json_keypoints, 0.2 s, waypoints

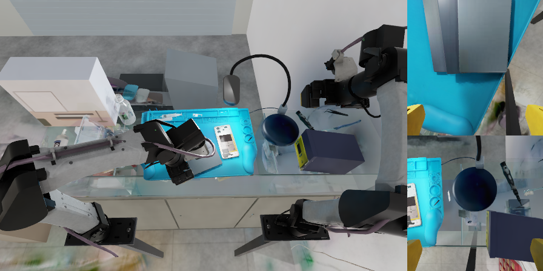R 280 -351 301, 47 2 -88, 0 -100 -2, 94. L 189 61 113, 29 -11 -95, -89 -39 -23, 85. Camera -114 2 762, 52 -3 -85, -2 -100 2
{"right": {"points": [224.3, -353.6, 407.2, 280.0, -294.4, 302.3, 280.6, -408.0, 300.0]}, "left": {"points": [153.9, 73.7, 227.4, 141.9, 40.1, 101.3, 235.9, 80.9, 125.4]}}

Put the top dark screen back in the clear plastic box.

{"right": {"points": [224.2, -353.6, 407.2, 280.0, -294.2, 302.3, 280.7, -408.1, 300.0]}, "left": {"points": [157.0, 69.1, 222.7, 145.2, 34.3, 96.7, 240.3, 75.3, 121.4]}}
